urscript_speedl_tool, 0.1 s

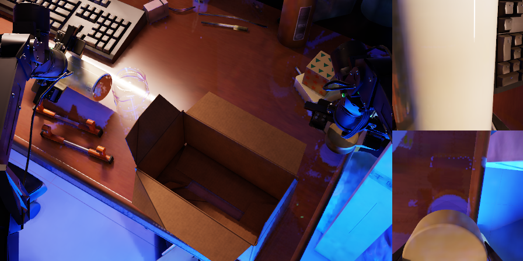R 273 827 481, 9 99 14, 90 -2 -43, 60. L -278 809 637, 12 86 50, 46 -50 74, 65. Camera 874, -1 86 52, 100 2 0

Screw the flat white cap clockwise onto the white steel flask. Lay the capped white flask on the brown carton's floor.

speedl(in_tool([0.000, 0.000, 0.000, 0.00, 0.00, 0.00]), a=5) # right
rq_move(197) # right
speedl(in_tool([0.000, 0.006, -0.008, 0.00, 0.00, 0.00]), a=5) # left
rq_move(186) # left
